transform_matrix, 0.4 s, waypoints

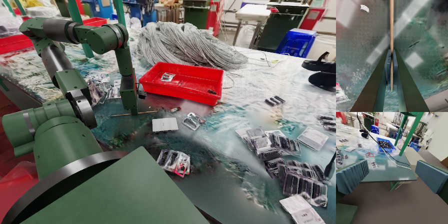R 263 -473 322, 93 -2 -37, 10 -95 29, 86. L 302 462 12, 0 0 -100, -52 -86 0, 4. Base. Head 49 41. Camera 118 43 399, 49 57 -66, 76 -65 0
right matrix: 0.361 0.095 0.928 0.263 0.305 -0.952 -0.021 -0.473 0.882 0.290 -0.373 0.322; gripper: 0.086
left matrix: 0.856 -0.518 0.002 0.302 -0.518 -0.856 0.002 0.462 0.000 -0.003 -1.000 0.012; gripper: 0.004
base: 0.000 0.000 0.000
head: 0.853 0.723

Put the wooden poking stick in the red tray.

right matrix: 0.361 0.096 0.928 0.263 0.305 -0.952 -0.020 -0.473 0.882 0.290 -0.372 0.322
left matrix: 0.856 -0.517 -0.005 0.317 -0.517 -0.856 -0.007 0.465 -0.001 0.008 -1.000 0.049; gripper: 0.000
